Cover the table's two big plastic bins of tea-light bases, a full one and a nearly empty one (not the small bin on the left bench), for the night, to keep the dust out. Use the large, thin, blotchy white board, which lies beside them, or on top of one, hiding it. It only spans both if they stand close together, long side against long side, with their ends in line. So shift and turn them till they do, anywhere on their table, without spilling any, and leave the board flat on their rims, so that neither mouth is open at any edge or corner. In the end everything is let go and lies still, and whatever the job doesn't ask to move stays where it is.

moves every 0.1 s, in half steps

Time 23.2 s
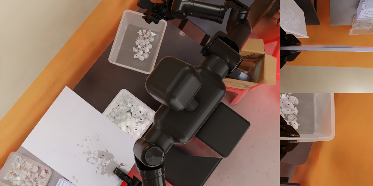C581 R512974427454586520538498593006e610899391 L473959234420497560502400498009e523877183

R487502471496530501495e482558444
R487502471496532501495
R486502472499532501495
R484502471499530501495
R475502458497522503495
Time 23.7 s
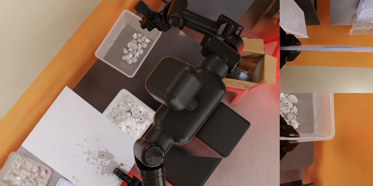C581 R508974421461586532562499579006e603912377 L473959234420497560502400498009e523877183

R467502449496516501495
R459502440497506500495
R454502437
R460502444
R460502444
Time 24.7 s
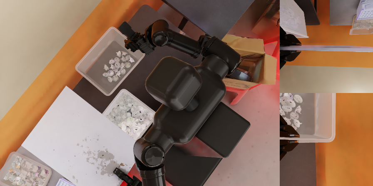C581 R489974394462586534566499575005e587921360 L473959234420497560502400498009e523877183

R462502446e478502496
R457504444499496501496e475500499
R462504449
R463502447
R460502441
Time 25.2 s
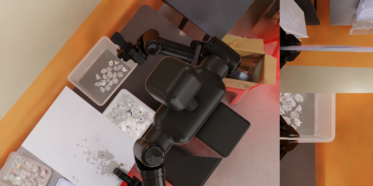C581 R479974382461586533565500576005e580922357 L473959234420497560502400498009e523877183

R463504444e471498504
R463504447e472496514
R462504449501496499496
R471502453
R474502453499494499496
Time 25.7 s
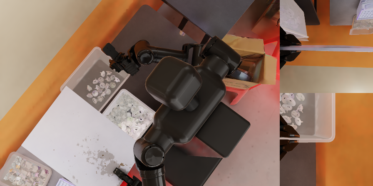C581 R470974370461586532564500577005e573922355 L473959234420497560502400498009e523877183

R470502452e470494508
R465502440499494499496e465492512
R470504449501492499496
R479502465
R483502469
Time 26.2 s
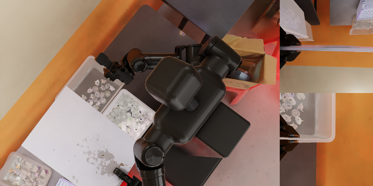C581 R463975359460586531562500579005e566921355 L473959234420497560502400498009e523877183

R484502474e481492517
R486502475499496499496e482490527
R489502485
R492502488
R495504488
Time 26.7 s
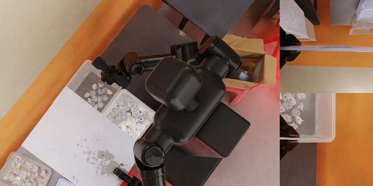C581 R459975354460587530561500580005e562919357 L473959234420497560502400498009e523877183

R496502490e492492521
R496502490e490490528
R495502491
R495502491
R499504493
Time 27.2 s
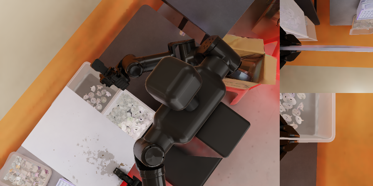C581 R458975352460587530561500580005e560918360 L473959234420497560502400498009e523877183

R500504497e495494515
Re496494517
hold
hold
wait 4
R503500500500498500536
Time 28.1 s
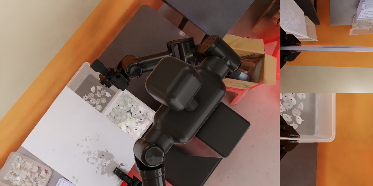C581 R458975351460587530560500580009e559917362 L473959234420497560502400498009e523877183

R503500500500498500536
R499480499499500501528
R495460494499500501510
R503442503500500503506e501490531
R512430508500498506500e511490542
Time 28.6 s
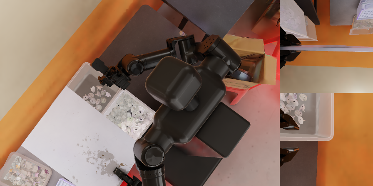C581 R460969351461587529560500580041e560917364 L473959234420497560502400498009e523877183

R508448509503496506500
R526470511503494506512 L508500509
R551476521503490506511 L515502516
R556482523501492504507 L517504519
R554486521501492507515 L521504527
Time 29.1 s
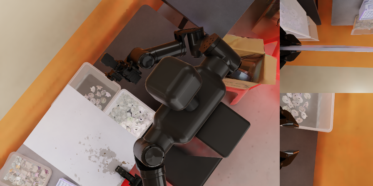C581 R469961356456585530555500583053e570916373 L476959236420497560502400498009e524877184

R561490520501490507514 L531504537
R569494526503490506509 L538506542
R540494515501494504500 L523504525
R542494516504494504514 L524504527
R553490520504490507514 L531504537
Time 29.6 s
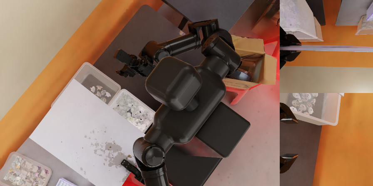C581 R484959361449581527548500588073e588912381 L484960244420497560503400498009e530880187

R568494527503490506509 L542506546
R542492516501494504500 L524504530e529510514
R542492516501494504514 L524504530e529510514
R553490520501490507514e573462518 L531506534
R568494527504490507509e585450520 L540508542
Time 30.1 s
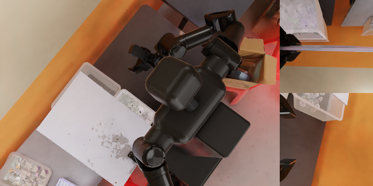C581 R498958367443578525540501592090e605903388 L492961254420497560503400498009e537884191

R545496514501494504500 L525504528
R545496514503494503512 L527506530
R553490520503492506512 L538506542499502501492
R563494522503490503509 L543506547
R550494517501492504507 L540512544
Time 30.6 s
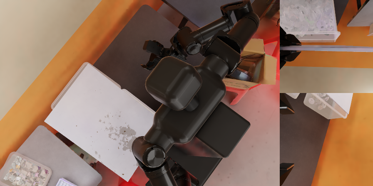C581 R511958372438575522534500594103e619889393 L500963263421497561503400498009e543888196

R540494512501494504505 L543518547
R522496504 L534526537
R507496499 L519532521
R497494497 L505526509
R496494498 L503518506
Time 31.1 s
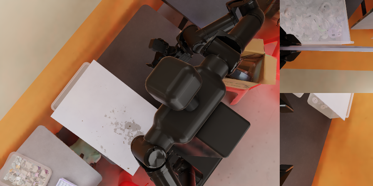C581 R515958374437575522532500595107e623883395 L505969268421497561503400499009e546893202

R494494497 L503508503501502499520
R494494497 L504504502500502497520
R496496498 L504506502499500499515
L506506500
L504508499
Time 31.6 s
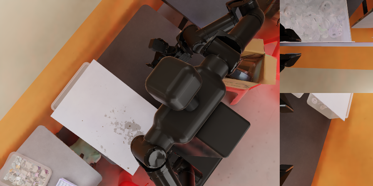C581 R515957374437574521532500595107e623883395 L505969269421495561504400497027e546894203

L504508499
L504506499
L516504485497500497500
L530504473497498497500
L540504464497496497500
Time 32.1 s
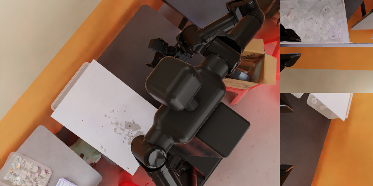C581 R515957373437574521532500595107e623883395 L509969266421497561503400499027e547893203

L540504467499496496500
L534504472
L527502476497498497500
L522502480e495498494
L518502484e492500494
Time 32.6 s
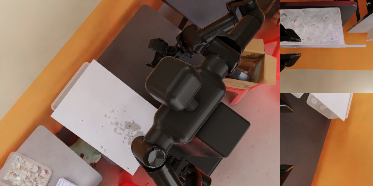C581 R515957373437574521532500595107e623883395 L516970259419499559501400500027e549891202

L515502492500500497500
L509502492
L510500491
L513500491
L512502492
